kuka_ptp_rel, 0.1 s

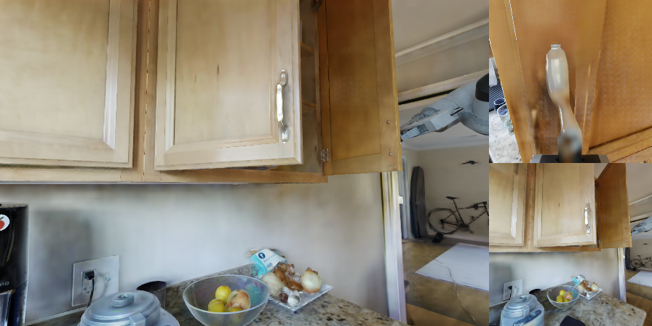R joints 38 -71 -41 -137 -2 123 0, 364 -90 602, 59 64 -50, 74 -67 1, 13. Camera 103 720 463, 78 -62 9, -63 -78 0

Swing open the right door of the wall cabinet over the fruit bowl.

PTP_REL {A1 0.10, A2 0.03, A3 -0.04, A4 0.09, A5 0.06, A6 -0.14, A7 -0.01}
GRIP(0.0)
